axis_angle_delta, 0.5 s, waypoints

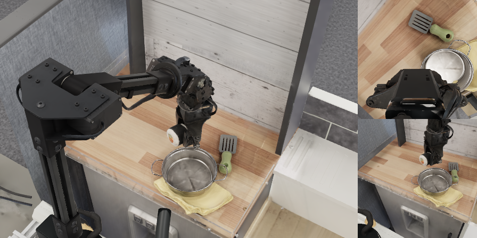R 292 -2 77, 12 12 -99, -64 -75 -16, 29. Camera -195 -295 753, 56 36 -75, 54 -84 0

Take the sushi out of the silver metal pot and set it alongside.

position: 4.8 4.9 -2.0; rotation: -0.33 0.23 0.92 17.6; gripper: 1.8
